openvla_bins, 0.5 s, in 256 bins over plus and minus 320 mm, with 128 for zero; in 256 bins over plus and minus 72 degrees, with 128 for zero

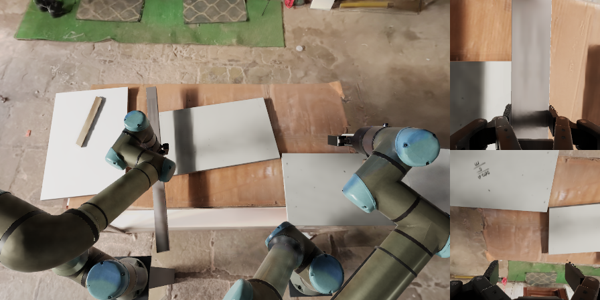R 369 -38 841, -2 -11 99, -100 5 -2, 87. L -298 30 1194, -1 41 91, -99 15 -8, 49. Camera 1176, 1 -41 -91

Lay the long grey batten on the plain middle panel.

128 128 128 128 128 128 253 154 144 131 128 128 128 25
